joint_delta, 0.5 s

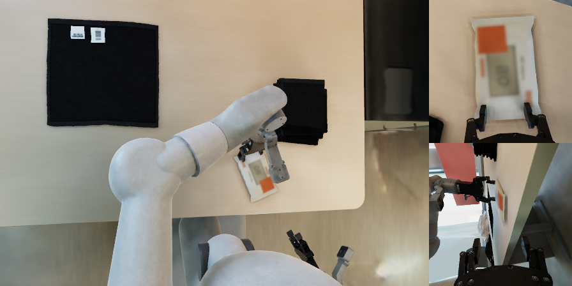R joints -71 12 11 -84 75 18 73, 32 -239 151, 88 44 -15, -13 -8 -99, 61. L joints -66 -5 100 -53 -8 -16 -74, 294 -109 129, -42 -15 -90, -34 94 0, 55. Camera 308 190 1017, 2 -20 -98, -1 -98 20

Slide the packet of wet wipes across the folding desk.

R551495437547500457489485 L492500560324498658572498
